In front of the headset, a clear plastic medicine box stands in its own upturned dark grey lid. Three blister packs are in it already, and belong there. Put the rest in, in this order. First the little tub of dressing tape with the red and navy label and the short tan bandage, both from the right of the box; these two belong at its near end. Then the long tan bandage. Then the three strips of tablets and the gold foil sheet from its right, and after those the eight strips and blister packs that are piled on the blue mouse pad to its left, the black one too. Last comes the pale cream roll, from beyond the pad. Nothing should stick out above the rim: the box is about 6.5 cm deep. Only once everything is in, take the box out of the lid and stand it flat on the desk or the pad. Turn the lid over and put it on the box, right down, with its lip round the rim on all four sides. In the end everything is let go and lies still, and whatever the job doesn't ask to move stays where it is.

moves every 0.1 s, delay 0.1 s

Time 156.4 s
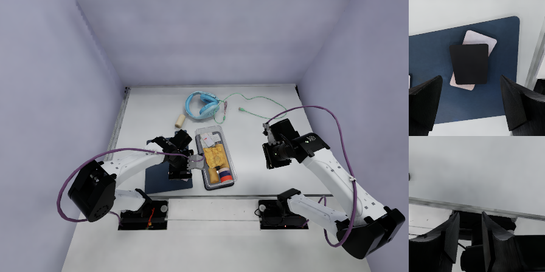C560 R569682320494596529597499525029 L471706321527596495499495400075

L496525503503501505500
L498520505503501503500
L500514506503501502500
L500510504503501502500
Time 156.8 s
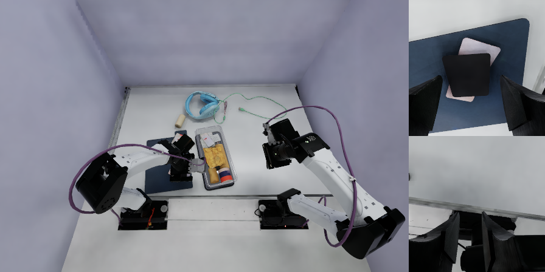C560 R569682320494596529597499525029 L471714320523597494498494400075

L499506503503500502500
L498505503503500502500
L498505503503500502492
L498504503503500502492
L498504502502500502480
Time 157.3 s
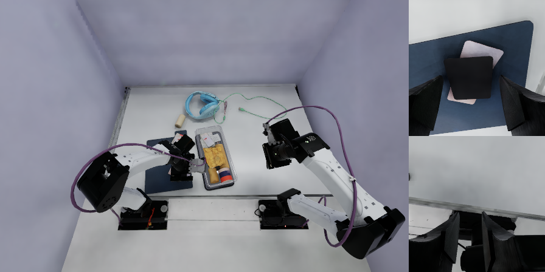C560 R569682320494596529597499525029 L471714321523597495498496400070

L498503499501500502485
L498502499500501502478
L497502498500500502487
L497502498500500502487
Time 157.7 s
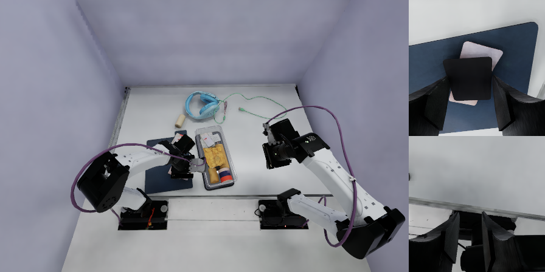C560 R569682320494596529597499525029 L471714322523597497498497400054

L498502498500500502488
L498490498
L497478498
L498456499
L500436502
L505433509502499501490
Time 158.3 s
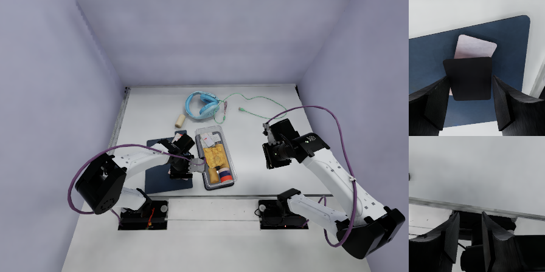C560 R569682320494596529597499525029 L471709321522597496498496400054

L505442509500497502490
L501464506497489505490
L499479505496482506490
L500488507496475505490
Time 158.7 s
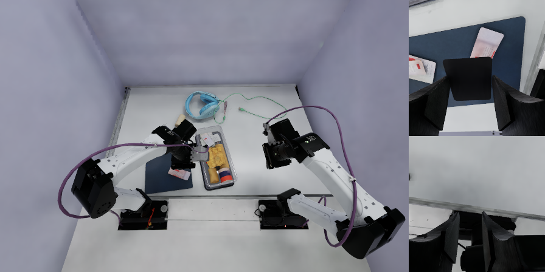C560 R569682320494596529597499525029 L475693326525597500501500400054

L504490511498472504490
L509489517500470503490
L512490522501469502490
L514492524501468502490
